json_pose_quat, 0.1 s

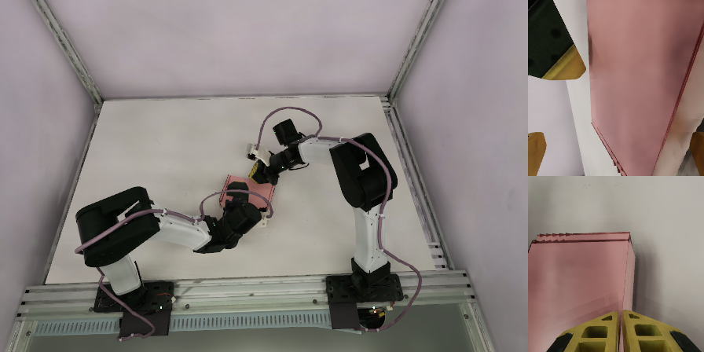R 346 -11 55, -2 77 -64, 97 -15 -20, 0. L 261 29 59, 85 -13 -51, -50 9 -86, 90. Camera -179 -23 900, 53 -3 -85, -4 -100 1
{"right": {"position": [0.346, -0.011, 0.055], "rotation": [0.339, -0.715, -0.557, -0.252], "gripper": 0.000}, "left": {"position": [0.261, 0.029, 0.059], "rotation": [0.323, -0.563, 0.663, -0.374], "gripper": 0.090}}

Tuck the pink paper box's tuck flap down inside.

{"right": {"position": [0.350, -0.012, 0.056], "rotation": [0.331, -0.715, -0.557, -0.263]}, "left": {"position": [0.262, 0.029, 0.059], "rotation": [0.323, -0.563, 0.662, -0.375]}}
